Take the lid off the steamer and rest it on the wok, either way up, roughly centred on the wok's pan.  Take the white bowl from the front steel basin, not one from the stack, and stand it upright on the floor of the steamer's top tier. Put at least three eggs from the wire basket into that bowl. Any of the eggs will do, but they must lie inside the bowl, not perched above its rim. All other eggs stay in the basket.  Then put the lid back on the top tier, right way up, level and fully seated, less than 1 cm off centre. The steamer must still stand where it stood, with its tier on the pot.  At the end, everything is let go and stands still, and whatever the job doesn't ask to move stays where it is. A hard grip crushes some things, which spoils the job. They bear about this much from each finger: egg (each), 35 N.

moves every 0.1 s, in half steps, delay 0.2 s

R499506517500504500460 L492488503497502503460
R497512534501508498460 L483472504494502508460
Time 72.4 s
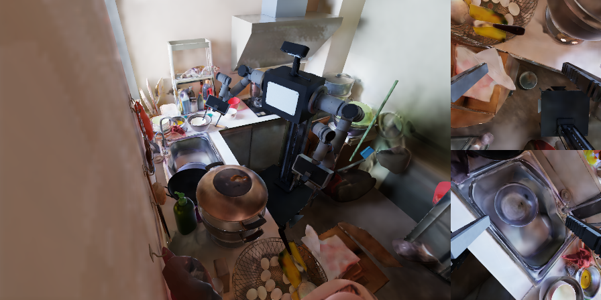C538 R473710590457582462411468531092e501705655 L590707424476595478435501576092e629698451

R495522561501514496460 L469452508491504513460
R490528583501520493460 L457436513487506518472
R489536606502526491467 L440420515483510523485
R490540620501530493480 L429408516482514527495e463460482
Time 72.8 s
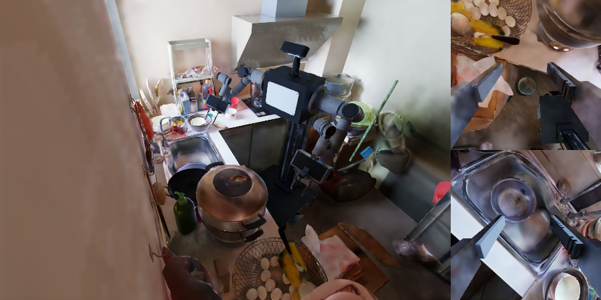C538 R471713600455582465414470540049e509705666 L585700426468591474437500578051e626695451

R490544626501530493492e646462603 L416412515482518530500e474464481
R490544626501530490500e639462568 L406420512484524528500
R492546627501532490500 L398432508486528525500
R490544623499532492500 L392442503486532525500
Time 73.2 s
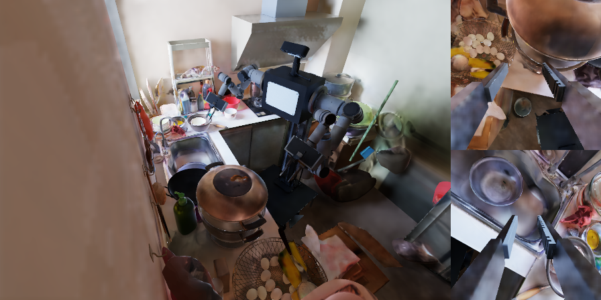C538 R467721625452584475424474559024e535699686 L568682430446578469448497585042e619689449

R490546620498530490500 L389456497491534523500
R488546616498530490500 L389466495493536520500
R480554594498526493500 L406478493495532515500
R475564573500520494500 L423488492497528510500
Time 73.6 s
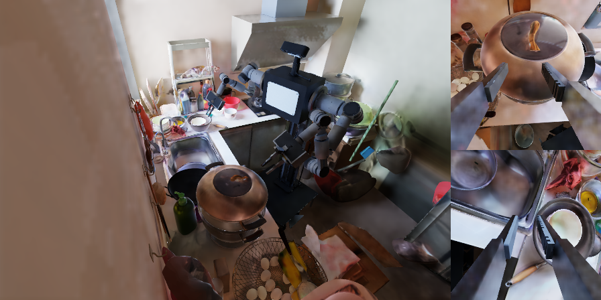C538 R464730652453587487439479577023e555695690 L543671432426564480472498596042e618687448

R471570546498512496500 L446490493498520509500
R466572524500506497500 L465492494498512506500
R475554508 L483496496
R483534499 L497498497
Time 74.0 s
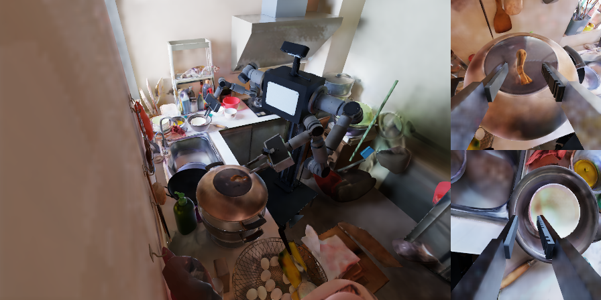C538 R458744667454589493450481585023e559697687 L528669431419558493491499600042e618686447

R490518497 L503498497
R498506496 L501498496
R500500497 L500496497
hold
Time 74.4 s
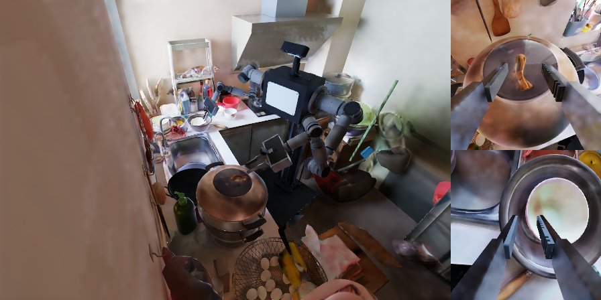C538 R455751668455589493451481585023e557699685 L526668430418557494492499600042e618686447

hold
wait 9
R494516500 L490508497
R486532501 L480516493
R479546500 L464530490
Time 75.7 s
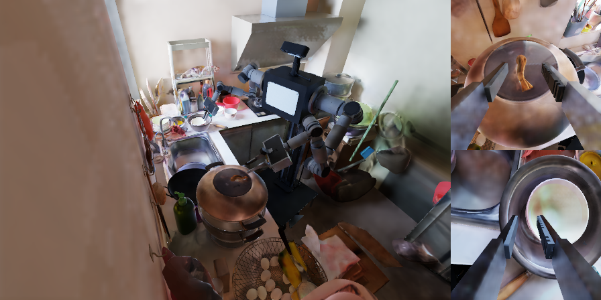C538 R455751668455589493450481585023e557699685 L526668430418557494492500600042e618686447

R473558501 L451538487
R476552498 L452542488501498498500
R478542495 L458542491
R480534496 L473532495
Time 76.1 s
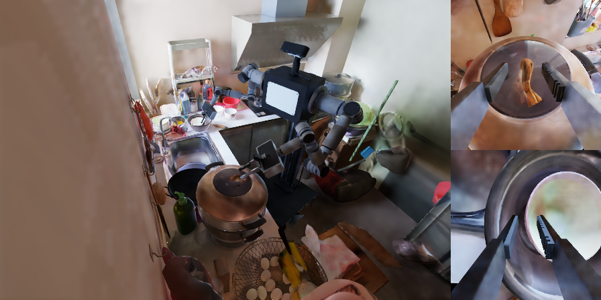C538 R450762668455589493450481585023e555702682 L518674427418557493491500600042e618687448

R484528497 L486524498
R493514499 L494512500
hold
hold
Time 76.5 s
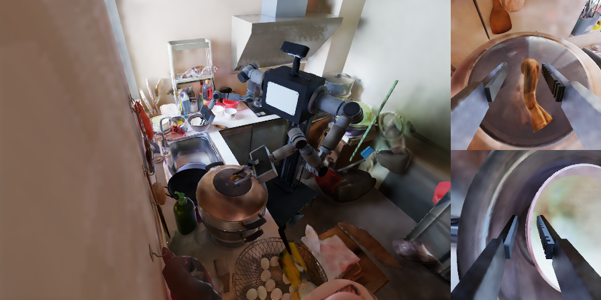C538 R447769667455589493450482585023e552704679 L513680426418557493491500600042e617689450

hold
R498500499500502500477 L500502500502500501460
R500500500500502500477 L500502500502500501460
R500500500500500500488 L500502500500500500470
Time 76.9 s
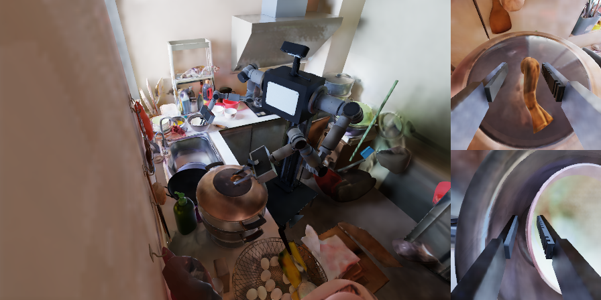C538 R447769667455589493450481585017e552704679 L513680426418557493491499600037e617689450

R500500500500500500494 L500500500500500500480
R500500500500500500494 L501500498500500500480
R500500500500500500494 L500500500500500500480
hold
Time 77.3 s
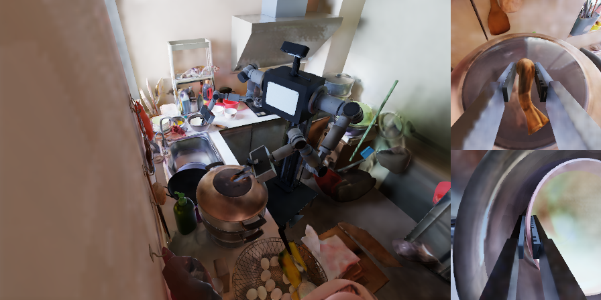C538 R447769667455589493451481585007e552704679 L512680427418557494492500600021e617689451

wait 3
R500490500 L499482502
R500480500 L499466502
R500466500 L497448510
R499452502 L493432518
R499438502 L487444534
R499426502 L484462552
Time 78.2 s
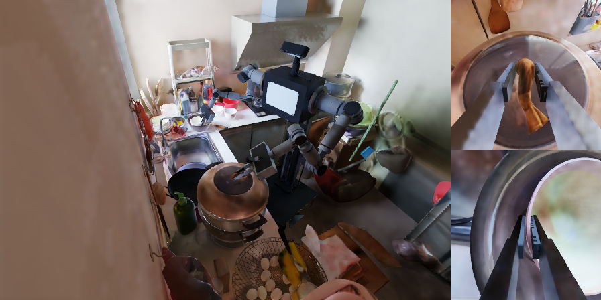C538 R447764667455589493451482585007e551703681 L513675428420559493491499600021e614685450

R497416500 L479480580499504502490
R500410500 L472488600499508502490
R501418493500498500494 L471494612500506503490
R500426487500496500494 L469494616500506503490
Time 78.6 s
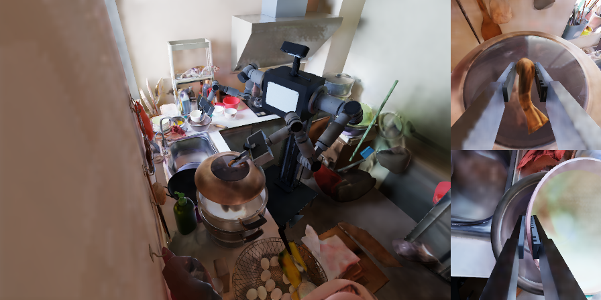C538 R447747667455589493451482585007e546700686 L509668441419559494493499600021e607682454

R504436477500492500494 L470494619500506500490
R507444467502490501494 L470494619499506502490
R509454452502486501494 L470494619499508502490
R512460442500482500494 L470494619500506500490
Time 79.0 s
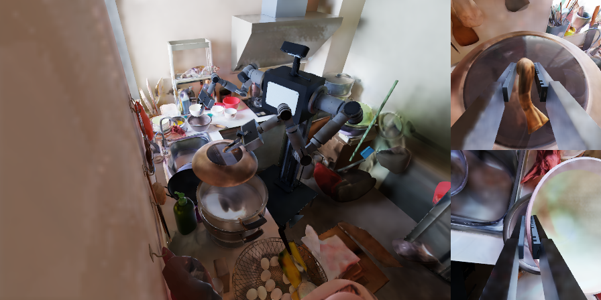C538 R448734664456589492448483584007e540697690 L504668463419559497496499600021e601683463

R516466429499480502494 L470492619499506502490
R516470419499478502494 L470492619500506503490
R520472415500476500494 L470494619500506503490
R519470413502474501494 L469492616499506502490
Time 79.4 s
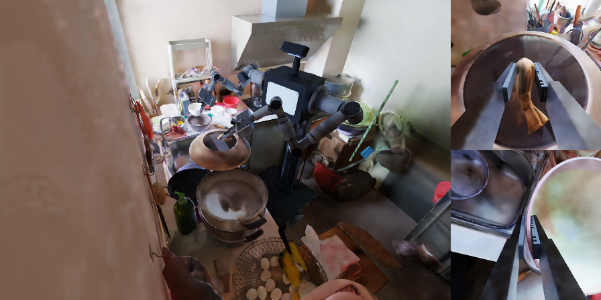C538 R451724649457589485437482576007e531695691 L496668492419559501501499600021e594681477

R521470413502476501494 L469504597
R523470414500476500494e428500470 L468514581500504503490
R526472417500474500494e427502462 L466534555e498500512
R527470416499476502494 L463548537e503506503
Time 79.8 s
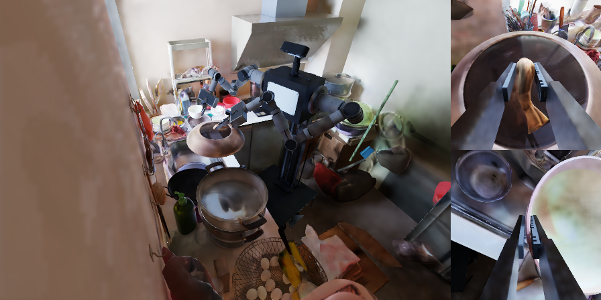C538 R456718630461589478424483563007e517694689 L490669515419559504504500600021e590678488

R530472415499476502494 L457572513500500500490
R532472417500476503494 L450592497500498500490
R533472418502476501494 L448600490499496502490
R535472416500476500494 L448602490499496502490
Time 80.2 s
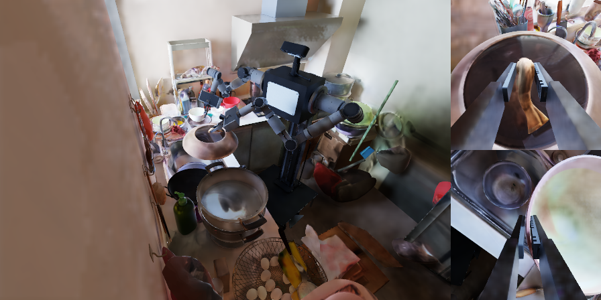C538 R463712611466589470414483548006e501694678 L481682521419558504504499600021e591681490

R539472417499476502494 L449602488500496500490e512520526
R540474419499476502494 L448598487e508512531
R543474419499476502494 L456582478499494502490
R545474420499476502494 L465566467496490505490
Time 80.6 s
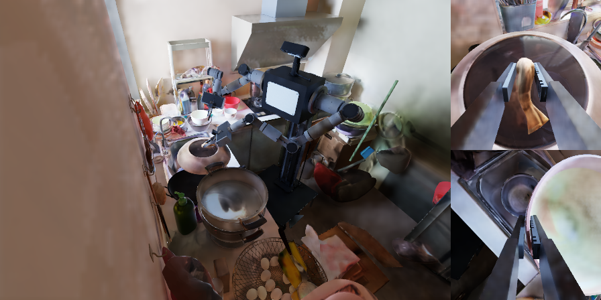C538 R471706594471589465407482532006e487693658 L470706518419559501500499600021e594685493

R548476420500478500494e467476406 L475548450495486506490
R551476422500478500494e472470410 L484534436493482505490
R549476424499476502494 L487522431492480506490
R549476424500476500494 L492518430492480506490
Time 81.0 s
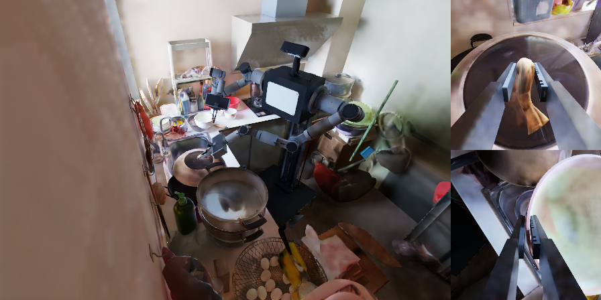C538 R481701576477589460403482515007e479690636 L463721508419557491490501600021e594686495

R547480430500478500494 L492516441493484505490
R542480436499482502494 L495520451493488505490
R533484449500486500494 L496520473495494503490
R528488458500488500494 L498522490496498502490
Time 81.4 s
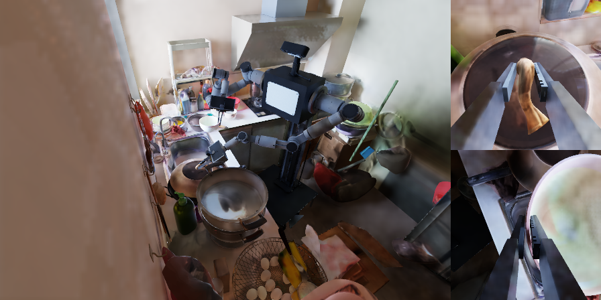C538 R492697561484589457402482498007e478686618 L462727494419554477476505597021e594685495

R520492470500490500494 L500522497496500502490
R514494480500494500494 L500518500
R505496491 L499508502
hold
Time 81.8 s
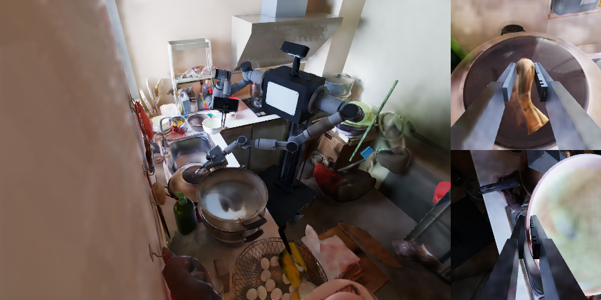C538 R497695553488589456402482490007e479683609 L462732491419552473473508596021e594685494

L499496502
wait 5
L500500500499500502520
L500500500499500502520
L499498502500500500515
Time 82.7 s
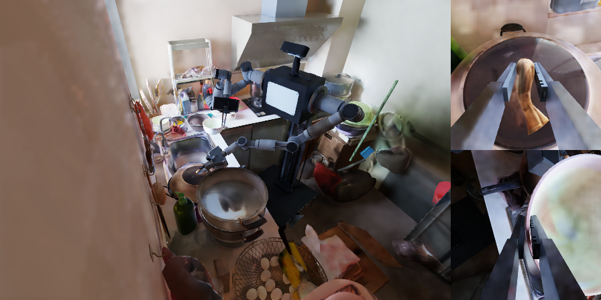C538 R498694552488589456402482490007e479683608 L462733491419552473474508596021e594685494

hold
hold
hold
hold
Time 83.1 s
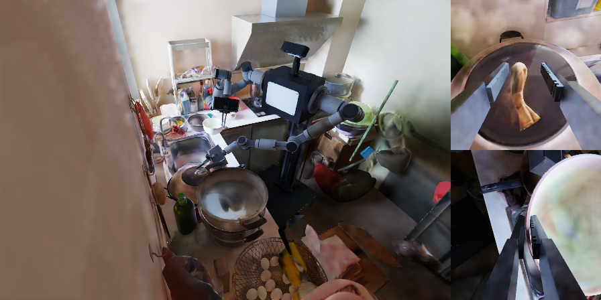C538 R498694552488589456402482490007e479683608 L461731492418550474474508596040e594685495

L510490503
L522478505
L539462512503504497500
L550446519504508495500
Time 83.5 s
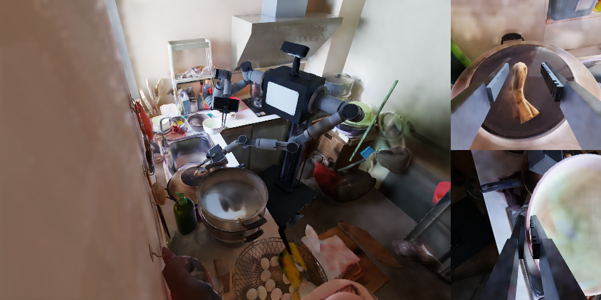C538 R498694552488589456402482490007e479683608 L462728492417550474474508596040e596687494

L563432525506518487500
L571418531510528479500e513512485
R512498486500498500494 L573410528511530478500e494492482
R522496474500494500494 L574408527511532478500
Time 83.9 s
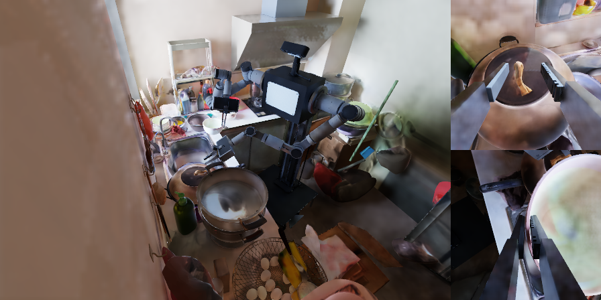C538 R498694552488589456402482490007e480683608 L474715497419557484486507599040e601693490

R536494455500490500494 L576404512509540474500
R549492439500490500494 L578406498510544469500
R563490423500486500494 L578406480509548468500
R572488409500484500494 L577408471507552467500
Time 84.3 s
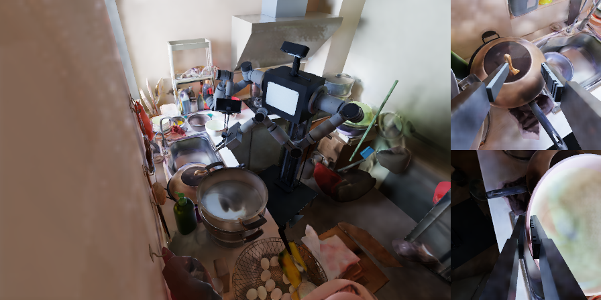C538 R503693545490589455403482485007e482681601 L491695501431572511515499599040e596685483

R576488405499484502494e563490420 L564422468506544468500
R576488407499482502494e573496423 L553434469504536474500
R567490421498486499494 L538454477504526483500
R556492435500488500494 L524468484502518488500
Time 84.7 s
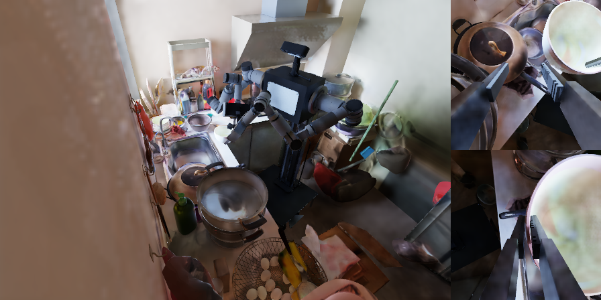C538 R519691525495589454405481474007e492677585 L507678495459584535547487587040e587662471

R539494454500490500494 L512484492500508494500
R526494470e549510473 L501496498
R512498486e541514483
R507502498
